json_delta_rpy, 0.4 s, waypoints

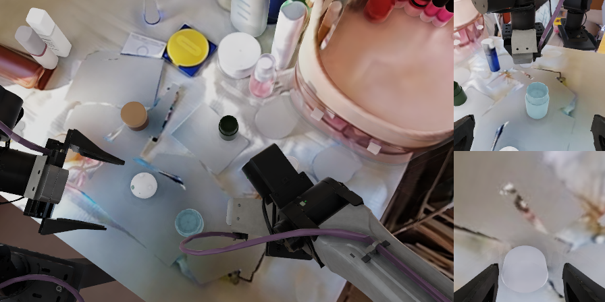R 182 -107 28, 2 2 -100, 99 14 3, 50. L 155 158 156, 3 -95 -31, -100 -3 -3, 87. Camera 112 -25 704, 25 6 -97, 23 -97 0

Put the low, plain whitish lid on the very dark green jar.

{"right": {"position": {"x": -4.1, "y": -5.8, "z": -8.6}, "rotation": {"roll": -1.7, "pitch": 1.6, "yaw": -0.4}, "grip": 0.00}, "left": {"position": {"x": -6.1, "y": -2.4, "z": 8.4}, "rotation": {"roll": -2.3, "pitch": 3.4, "yaw": 0.1}}}
